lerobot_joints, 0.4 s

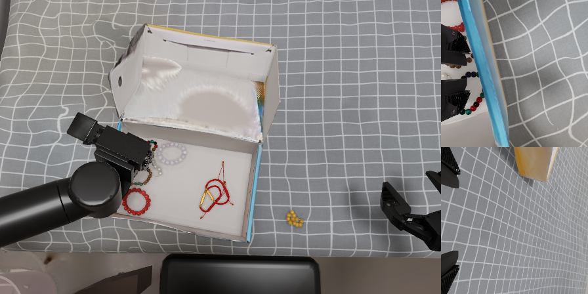R joints 23 -15 -33 -154 -7 73 39, 372 -345 188, 79 19 -59, 25 -97 2, 82. L joints -82 53 -108 -116 162 -44 74, 420 264 68, 6 20 -98, 91 -41 -3, 19. Camera 292 9 856, 20 5 -98, 1 -100 -5
{"right_j1.pos": 23.0, "right_j2.pos": -15.2, "right_j3.pos": -33.2, "right_j4.pos": -153.9, "right_j5.pos": -7.5, "right_j6.pos": 72.7, "right_j7.pos": 38.8, "right_grip.pos": 100, "left_j1.pos": -82.2, "left_j2.pos": 53.3, "left_j3.pos": -107.6, "left_j4.pos": -115.6, "left_j5.pos": 162.1, "left_j6.pos": -44.2, "left_j7.pos": 74.0, "left_grip.pos": 23}

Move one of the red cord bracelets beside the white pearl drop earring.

{"right_j1.pos": 23.0, "right_j2.pos": -15.2, "right_j3.pos": -33.2, "right_j4.pos": -153.9, "right_j5.pos": -7.5, "right_j6.pos": 72.7, "right_j7.pos": 38.8, "right_grip.pos": 100, "left_j1.pos": -84.6, "left_j2.pos": 50.3, "left_j3.pos": -107.7, "left_j4.pos": -125.1, "left_j5.pos": 160.7, "left_j6.pos": -43.5, "left_j7.pos": 77.5, "left_grip.pos": 24}
